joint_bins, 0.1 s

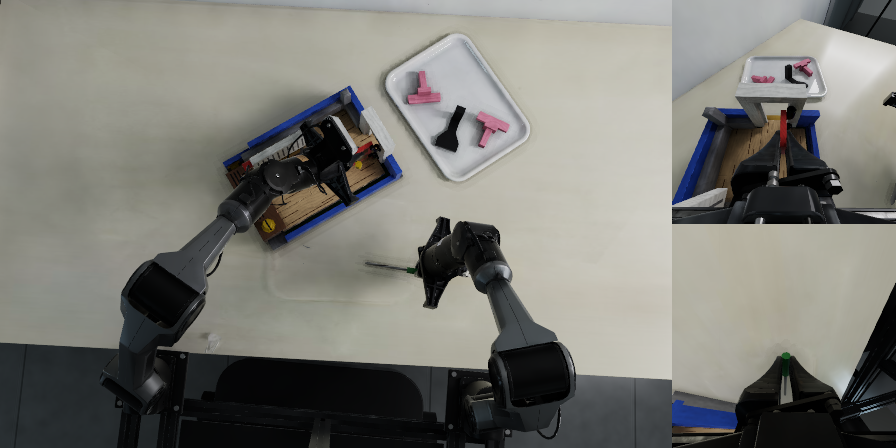R joints 14 101 -48 22 51 98, 231 -180 43, -16 24 -96, -97 12 19, 11. L joints -30 120 -80 -67 22 81, 427 -39 106, 42 -63 -66, -83 -56 1, 7. Camera 127 -26 1315, 14 1 -99, 7 -100 0

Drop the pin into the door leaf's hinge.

127 125 124 111 114 120 0 128 128 128 128 128 128 0
